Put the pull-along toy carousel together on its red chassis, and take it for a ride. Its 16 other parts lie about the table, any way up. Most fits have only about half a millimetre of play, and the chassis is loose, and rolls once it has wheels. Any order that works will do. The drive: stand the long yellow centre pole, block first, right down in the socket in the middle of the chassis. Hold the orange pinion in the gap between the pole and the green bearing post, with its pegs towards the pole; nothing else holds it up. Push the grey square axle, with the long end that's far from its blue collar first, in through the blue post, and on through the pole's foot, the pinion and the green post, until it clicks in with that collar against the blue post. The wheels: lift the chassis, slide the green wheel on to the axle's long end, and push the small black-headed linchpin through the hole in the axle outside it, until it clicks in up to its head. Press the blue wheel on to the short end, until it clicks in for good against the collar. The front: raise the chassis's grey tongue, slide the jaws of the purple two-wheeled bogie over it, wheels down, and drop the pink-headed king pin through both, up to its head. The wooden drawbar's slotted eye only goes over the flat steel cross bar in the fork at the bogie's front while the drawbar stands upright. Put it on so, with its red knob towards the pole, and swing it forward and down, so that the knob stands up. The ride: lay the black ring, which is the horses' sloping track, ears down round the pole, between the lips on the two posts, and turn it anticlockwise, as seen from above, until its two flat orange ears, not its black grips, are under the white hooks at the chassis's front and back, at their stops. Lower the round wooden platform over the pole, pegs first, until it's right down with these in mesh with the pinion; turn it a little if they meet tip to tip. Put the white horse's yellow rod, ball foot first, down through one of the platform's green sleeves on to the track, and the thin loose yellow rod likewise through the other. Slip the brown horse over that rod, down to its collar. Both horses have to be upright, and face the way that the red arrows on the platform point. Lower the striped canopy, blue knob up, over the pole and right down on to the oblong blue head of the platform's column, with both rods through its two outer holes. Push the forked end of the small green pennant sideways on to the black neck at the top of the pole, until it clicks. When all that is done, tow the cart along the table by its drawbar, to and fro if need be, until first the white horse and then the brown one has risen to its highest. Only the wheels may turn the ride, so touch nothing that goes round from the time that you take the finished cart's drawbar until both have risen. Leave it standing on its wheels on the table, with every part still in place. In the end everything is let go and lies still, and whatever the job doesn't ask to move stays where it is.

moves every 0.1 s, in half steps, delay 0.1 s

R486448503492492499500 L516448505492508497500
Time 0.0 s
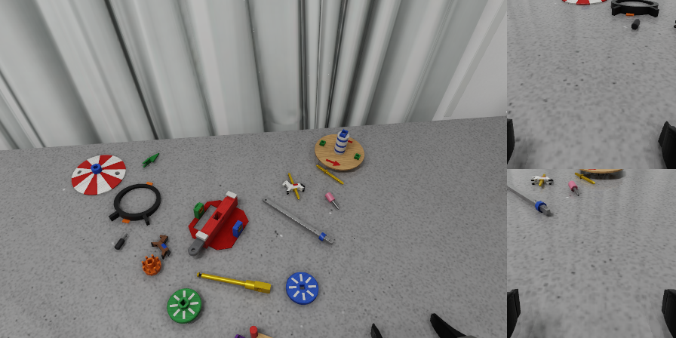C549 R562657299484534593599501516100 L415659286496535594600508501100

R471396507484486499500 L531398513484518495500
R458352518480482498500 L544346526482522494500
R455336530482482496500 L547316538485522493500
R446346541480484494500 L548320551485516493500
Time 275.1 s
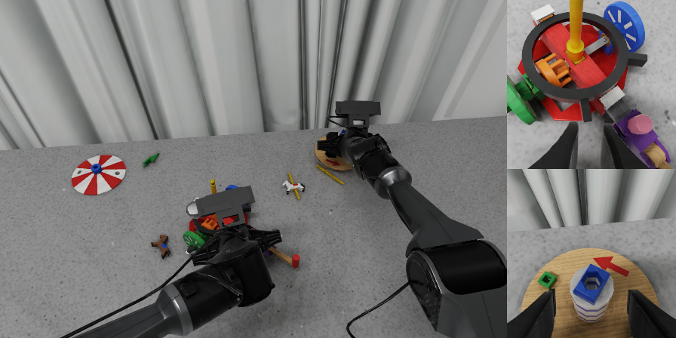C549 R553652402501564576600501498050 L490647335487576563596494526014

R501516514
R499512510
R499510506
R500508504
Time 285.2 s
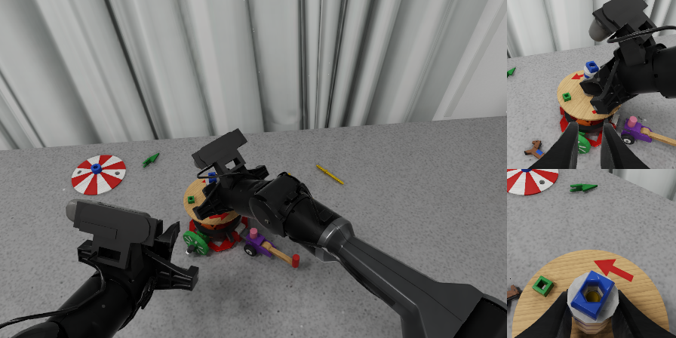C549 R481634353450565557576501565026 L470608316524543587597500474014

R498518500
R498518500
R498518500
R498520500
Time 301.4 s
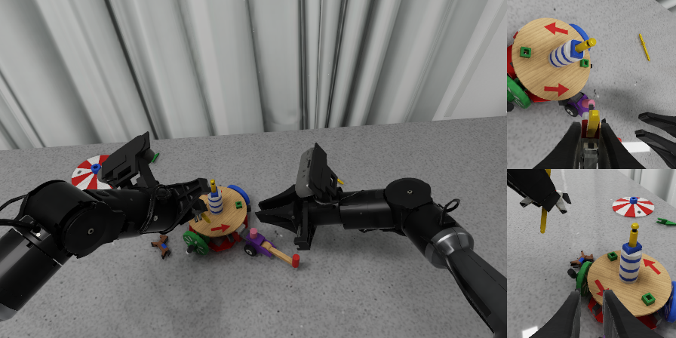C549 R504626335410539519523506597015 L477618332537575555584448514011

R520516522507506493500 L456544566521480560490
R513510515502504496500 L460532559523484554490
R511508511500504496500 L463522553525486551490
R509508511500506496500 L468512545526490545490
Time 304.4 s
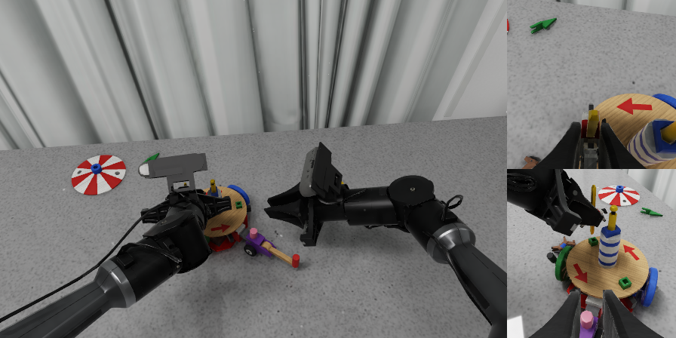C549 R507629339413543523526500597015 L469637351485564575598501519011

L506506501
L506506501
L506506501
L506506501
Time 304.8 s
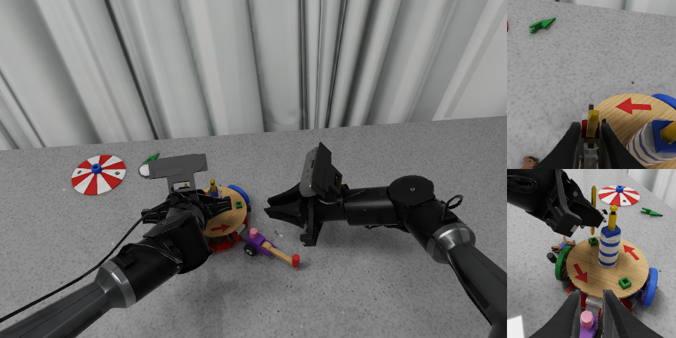C549 R507629339413543523526500597015 L470638351485564575598501519011

L504504500
L502504500
L502504500
hold
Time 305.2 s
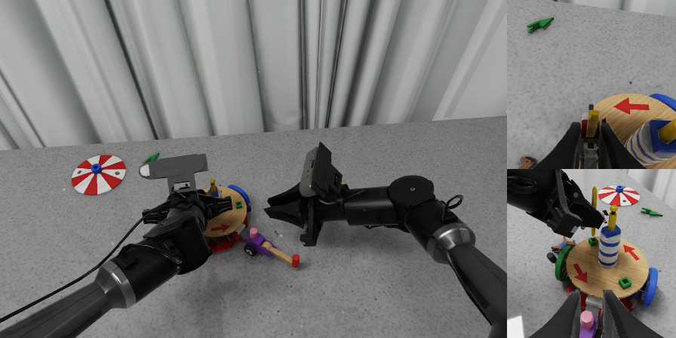C549 R507629339413543523526500597015 L470638351486564576598500519011

L502508500
L502514500
L502514500
L502516500
L502516500
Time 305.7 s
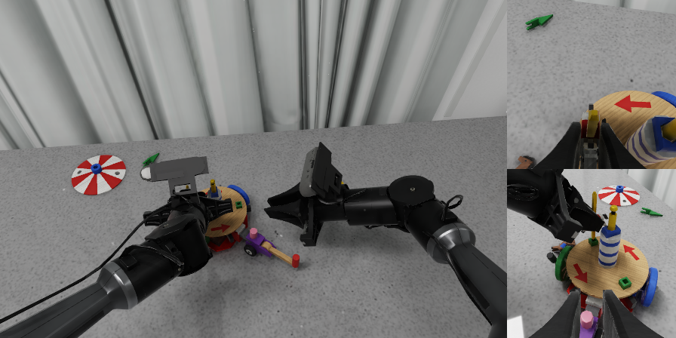C549 R507629339413543523526500597015 L470640351486564576598500519011

L502514500
L502516500
L502518500
L500518500
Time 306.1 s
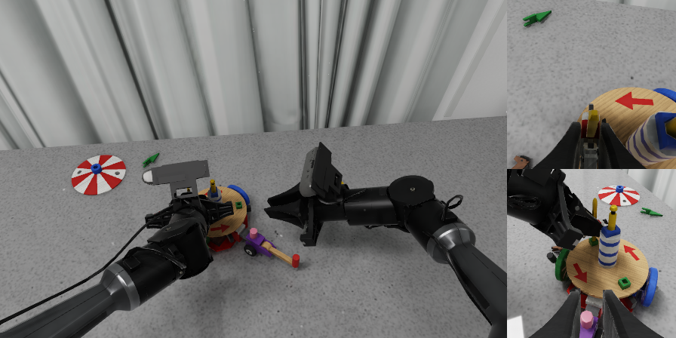C549 R507629339413543523526500597015 L470642351486564576598500518011

L500518498
L500516498
L500516500
L500510500
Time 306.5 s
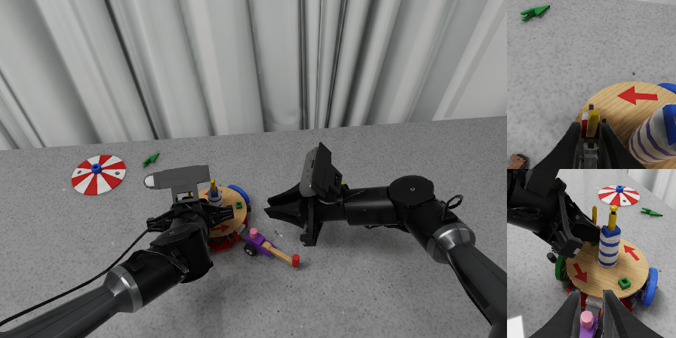C549 R507629339413543523526500597015 L470645351486564576598500518011

L500506498
hold
hold
hold
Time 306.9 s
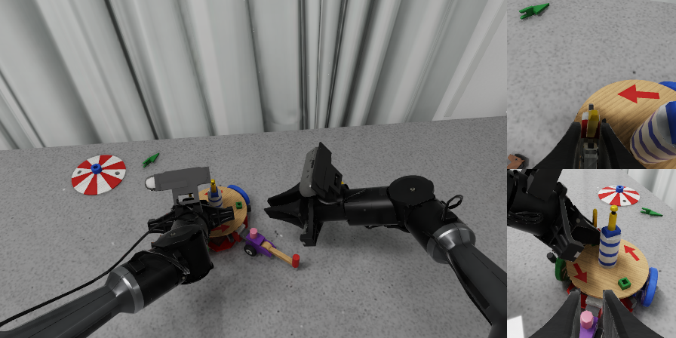C549 R507629339413543523526500597015 L470645351486564576598500518011

R528520541488508483500 L498502498498500500517
R559540582473516463500 L498502498498500500517
R589552607464528452517 L503478472498500500512
R603558606465534449517 L509456447
R611554601470540451508 L506460452
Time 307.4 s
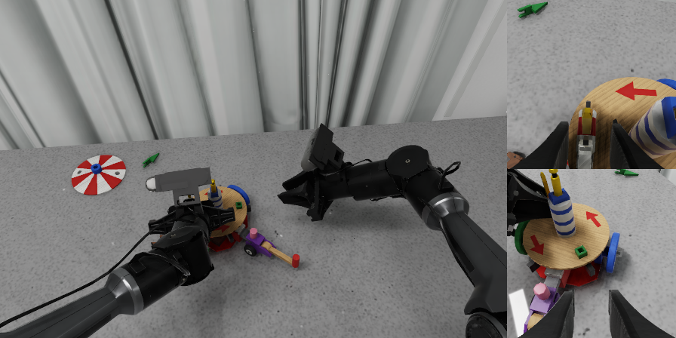C549 R518636355428565524538508592031 L472643348488564576599499517027

R615548599476546454500 L497474470
R617546597482550458500 L491490489
R618542595488550461500 L490498495
R602540586495546465500 L492498495
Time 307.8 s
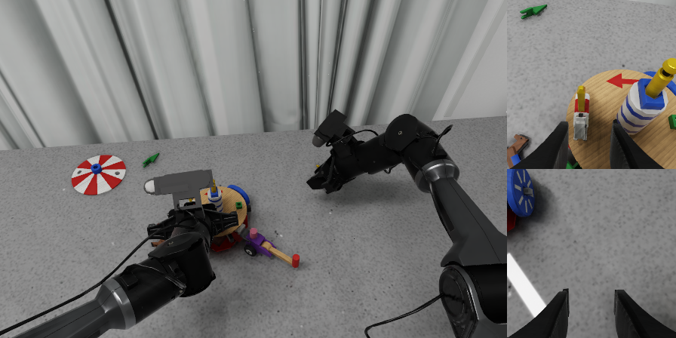C549 R536647371452584526561510579031 L473640345488564576599499517027

R589534579501540470500 L492498495
R567526562504530476500 L494498497
R551516555510522481500 L496498498
R535496539513514485500
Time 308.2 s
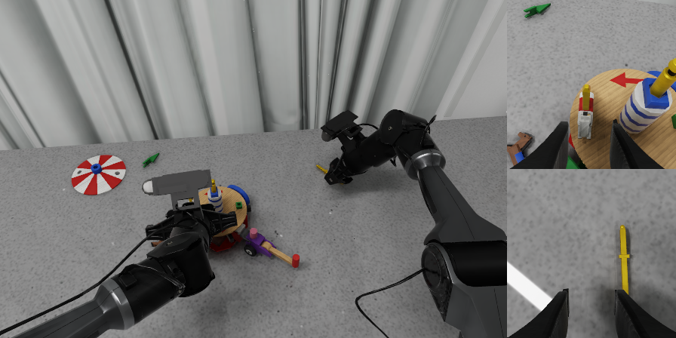C549 R545656379466590527573508568031 L472640344487564576598499518027

R523478528515508489500
R516466522517504492500
R514464517517502492500
R515466515517502492500
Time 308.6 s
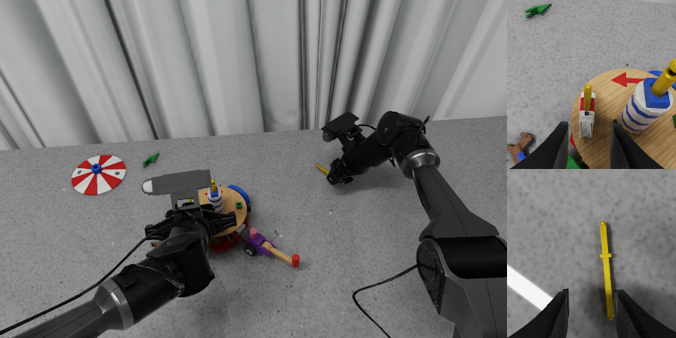C549 R547659381469591527576507565031 L472640344487564576598499517027

R515466515517502492500
R511468513515502493500
R505474507510502497500
R502484502
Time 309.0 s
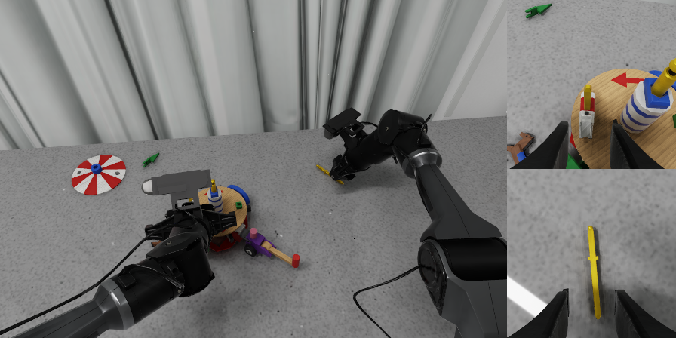C549 R549656383472590533577501564031 L472640344487564576598499517027

R500494500
hold
R500504498
R500504498
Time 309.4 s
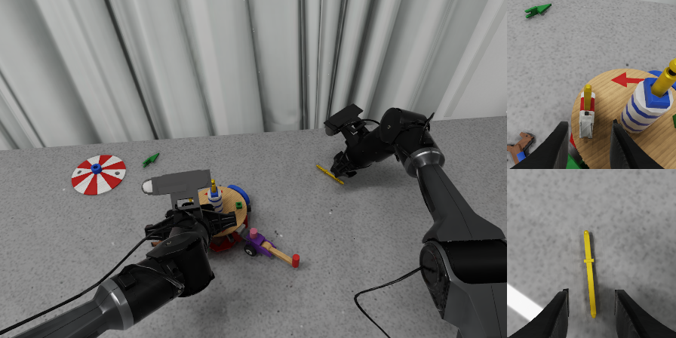C549 R549654383472590534577499564031 L472640344487564576598499517027

hold
hold
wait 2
R495514506
R491526511498500500500
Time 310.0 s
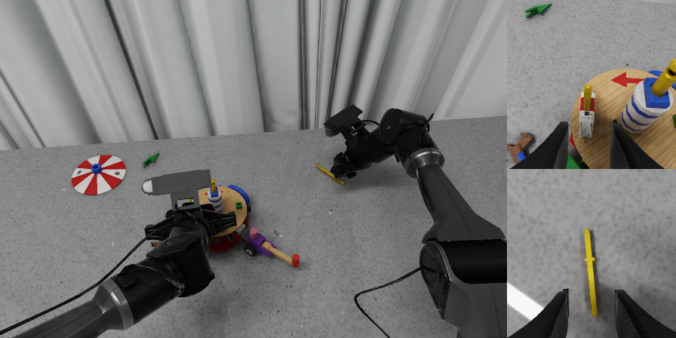C549 R549655383472590534577500564031 L472640344487564576598499517027

R489536515
R486546517
R489542515496498500500
R491536513
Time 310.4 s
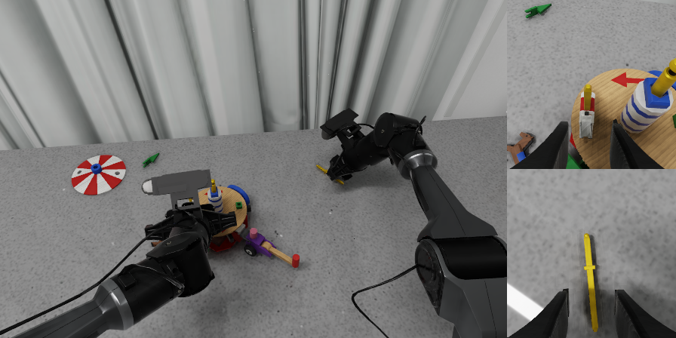C549 R547659385472590533577500564031 L472640344487564576598499517027

R493526511
R493516511
R493508509
R495504508
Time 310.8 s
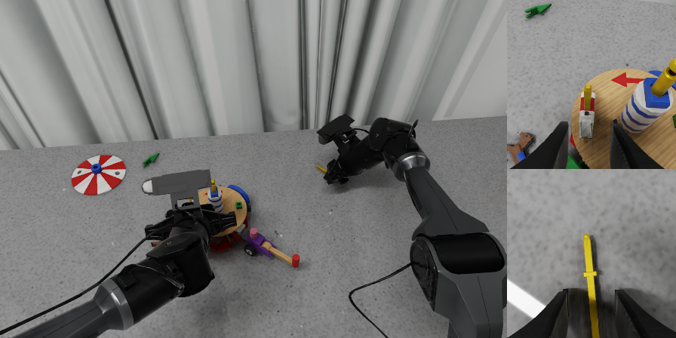C549 R547663386472591532577501564031 L472640344487564576598499517027

R495502506
R495502506
R495502506
R495502506
R498502504
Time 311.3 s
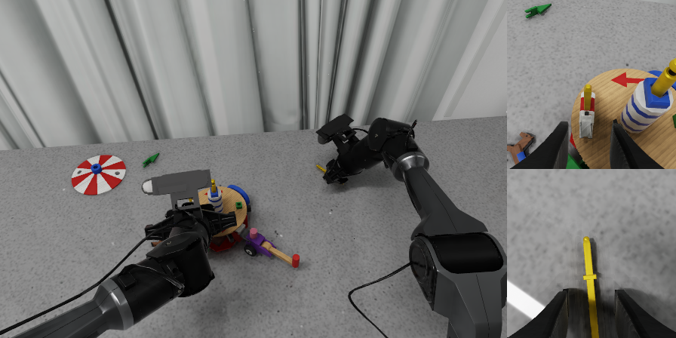C549 R546663386472591532577501564031 L472640344487564576598499517027

hold
hold
hold
hold
R498500500498500500469
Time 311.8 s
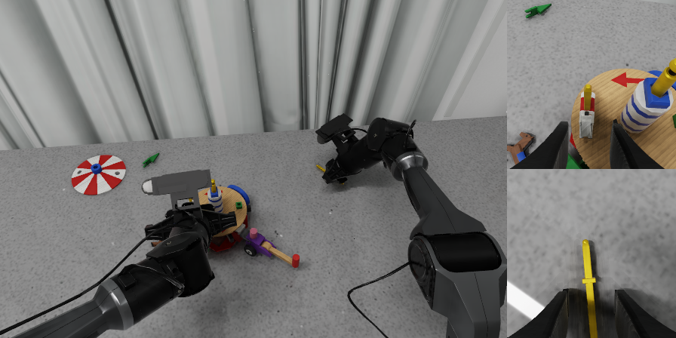C549 R546664386472591532577501564031 L472640344487564576598499517027

R500500500498500500469
R498500498498500500484
R501502494
R500502496
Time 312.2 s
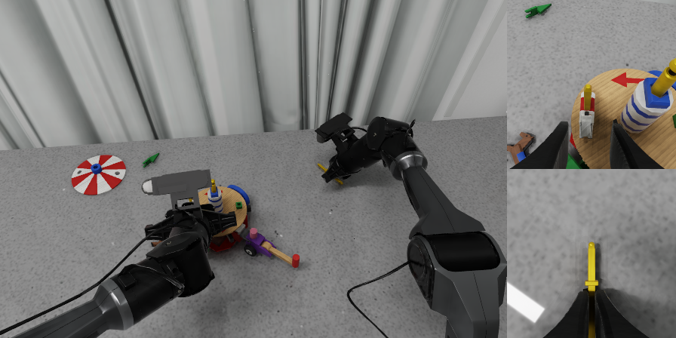C549 R546663387472590532577500564004 L472640344487564576598499517027

R500502496
hold
hold
hold
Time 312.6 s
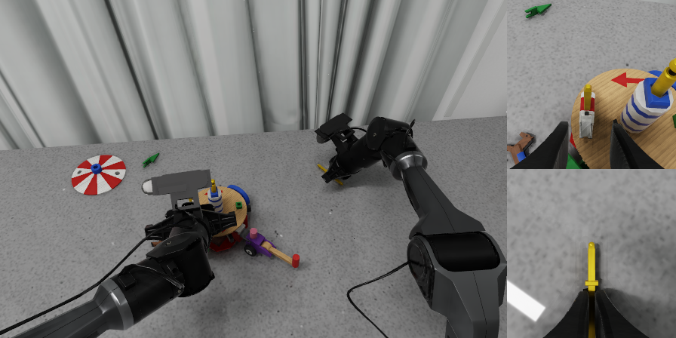C549 R546663387472591532577501564004 L472640344487564576598499518027

hold
R502470498 L493492491494508501500
R500440498 L484484482486516503500
R488432477506484480498 L477466468480530504500
R478438454510468461498 L476452458478540504500
R468452439513454447498 L487438451484552501500
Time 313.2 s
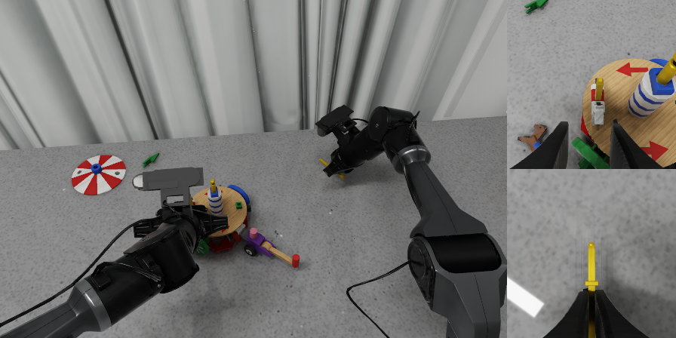C549 R546656385476592531574497567004 L469636340493570571600502509027

R458462434513446443498 L497430445488560497500
R460470436515442443498 L509420443499566494500
R465476441515442443498 L517412443507568491500
R471476449517442443498 L523412450517564490500
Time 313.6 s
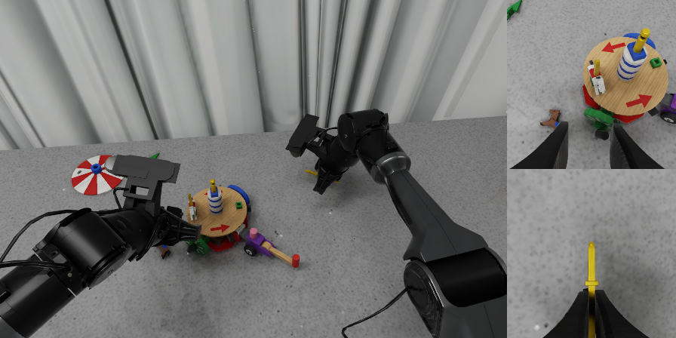C549 R537650373493594532546474585004 L465623330514575565597502477027

R472474455521442444498 L526416456521556488500
R473474461521442444498 L529428469521544486500
R475474466523442444498 L530440479519534486500
R475474470523440442498 L529460493513522485500
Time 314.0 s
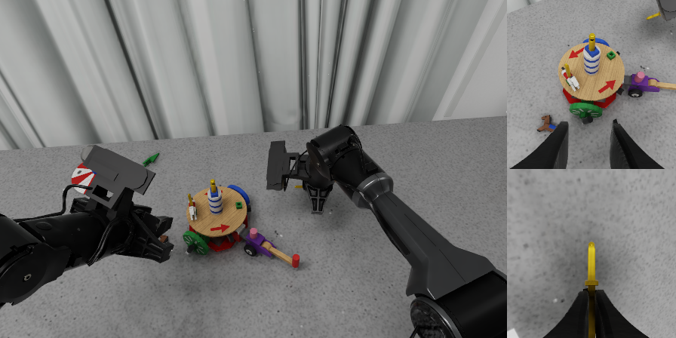C549 R530645362508590542501458591004 L465610321535569563585504448027

R474474474525440442498 L528476505507512487500
R474474479527440442498 L527486513505506486500
R471472483527440442498 L527490515503502486500
R467472487529440442498 L527488515503502484500
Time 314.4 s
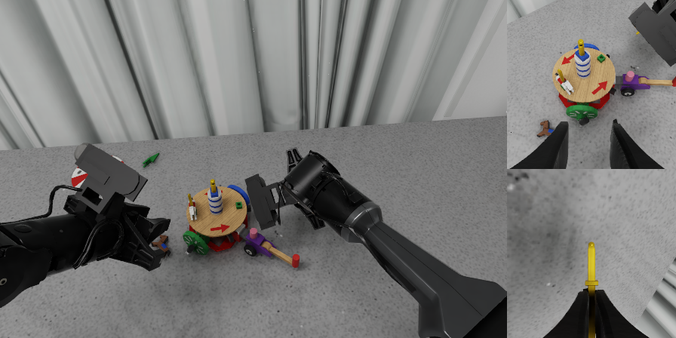C549 R524640355515581557460453578004 L465608320538568563583506444027

R465470489529438442498 L527488515503502484500
R459472492531438443498 L525490516503502486500
R456472494531438443498 L519492514503500490500
R450474497533440443498 L511496511
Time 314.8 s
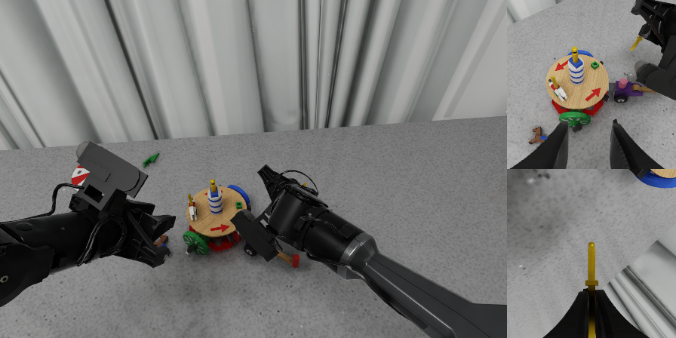C549 R516636351512569572426458552004 L468608321542566563583501444027

R448474499533442443498 L506496505
R447478503533446447498 L502496502
R447480505533448449498 L502496500
R449486509531454453498
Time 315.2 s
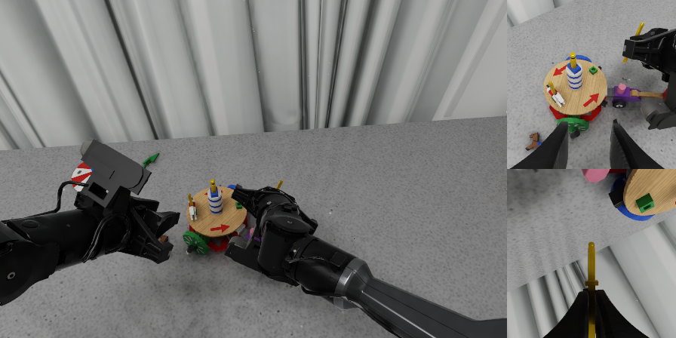C549 R507633349502556583407471521004 L468607321542565564583501444027

R449488513530458457498
R452494518528462460498
R456502522524466460498
R460512524522472462498
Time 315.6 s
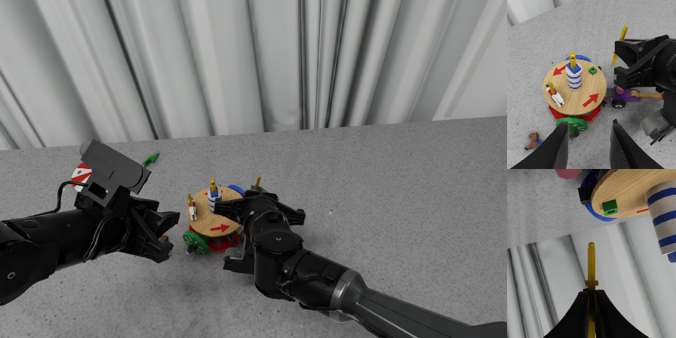C549 R499630349490546588402482498004 L468607322542565564583500444027

R463516527519476466498
R471514529517482469498
R477512530515486473498
R489508527512490477498
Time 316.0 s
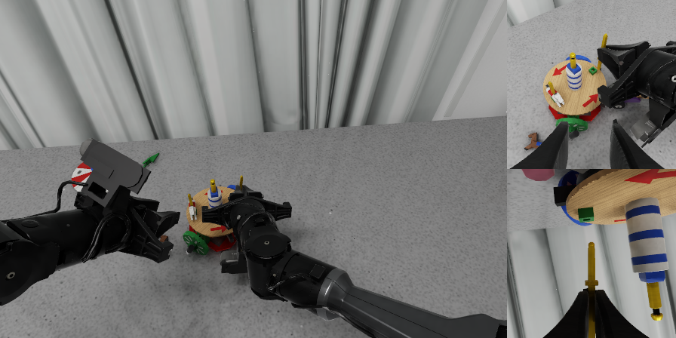C549 R494632351484543589401490487004 L469607322542564564583500444027

R498500524512496483498
R504496522511498485498
R504496520511500485498
R506496521509500485498
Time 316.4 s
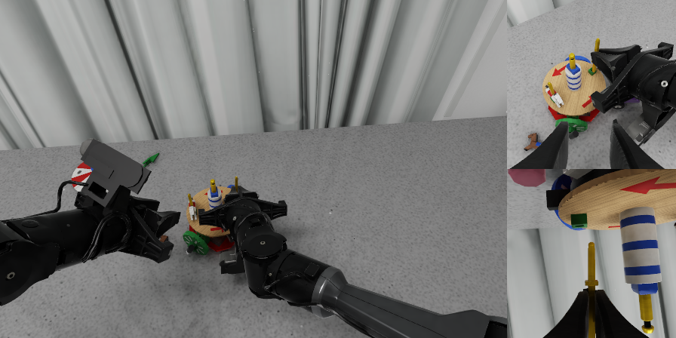C549 R492633352482542589402493484004 L469607321543564564583500444027

R506496519509500487498
R506496517509500489498
R507496511507502491498
R505498507505502494498
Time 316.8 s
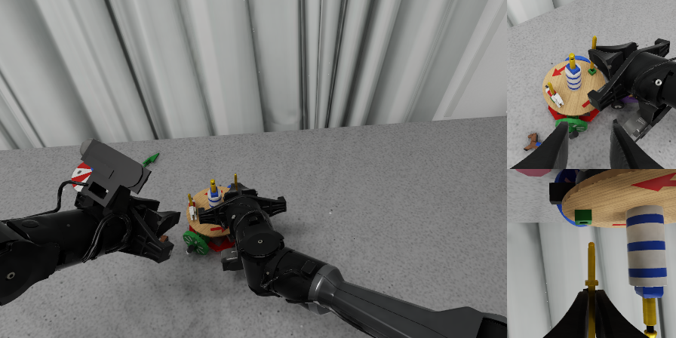C549 R492633354483540590402498482004 L469607321543564564583500444027

R506498503
hold
hold
hold
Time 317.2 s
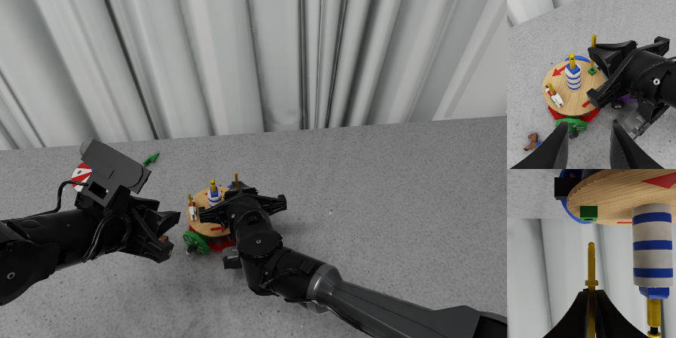C549 R493633354485539591401500483004 L469607321543564564583500444027

hold
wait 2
R500506500
R502512500
R502518500
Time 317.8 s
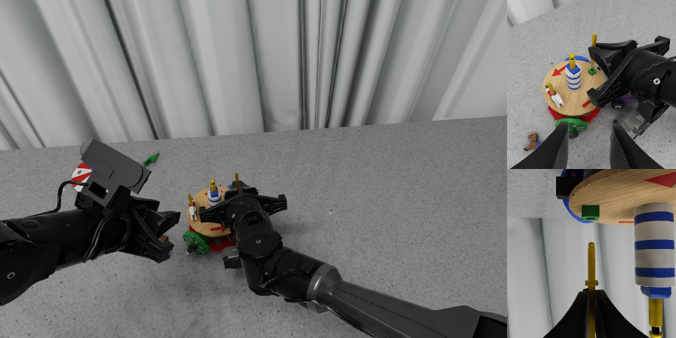C549 R493633354485539591401500483004 L469607321543564564583500444027

R502526498
R502528498
R502522498
R500516498
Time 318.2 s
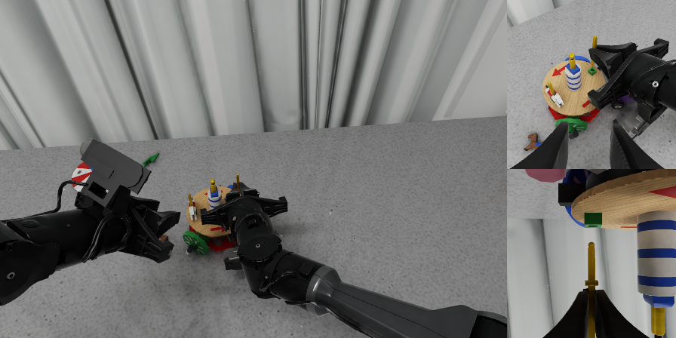C549 R493635354485538591401501484004 L469607321543564564583500444027

R500514498
R500512498
R500512498
R500510498
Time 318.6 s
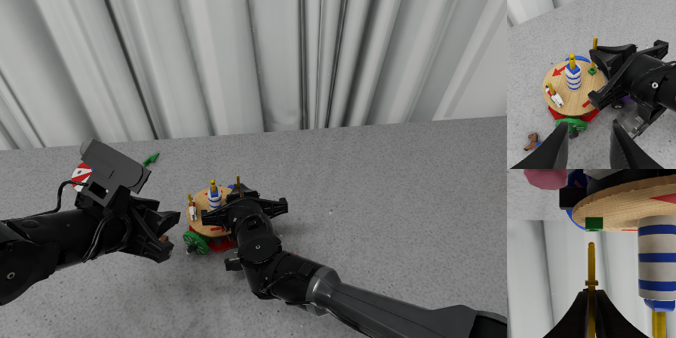C549 R493635354485538591401501484004 L469607321543564564583500444027

R498508500
R498504500
hold
hold
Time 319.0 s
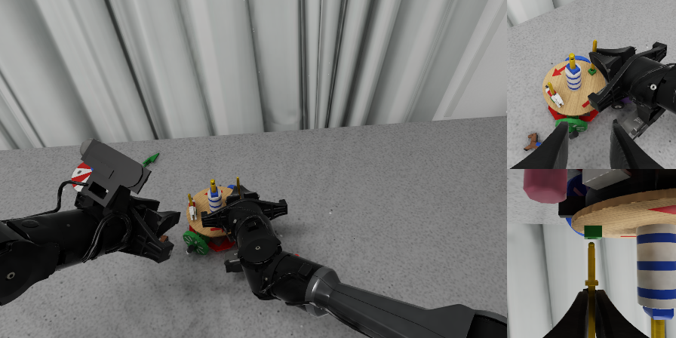C549 R493636354485539591401500483004 L469607321543564564583500444027

hold
R500506500
R500512500
R500514500
R500516500
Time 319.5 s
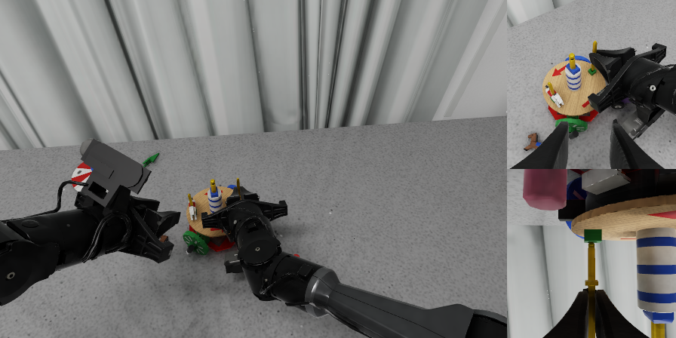C549 R493638354485539591401500483004 L469607321543564564583500444027

R500516500
R500512500
R500514500
R500514500
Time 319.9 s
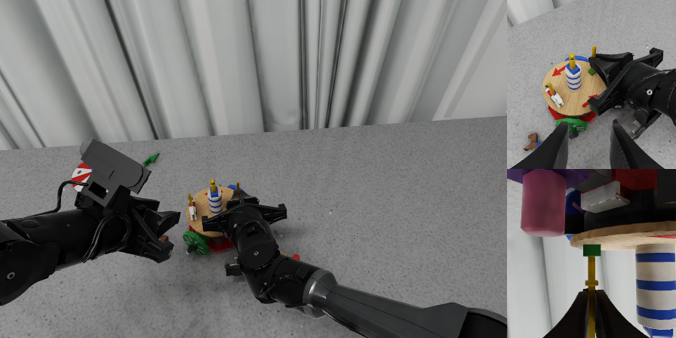C549 R493640354484539591401500483004 L469607321543564564583500444027

R500512500
R500506500
R502504500
R502504498
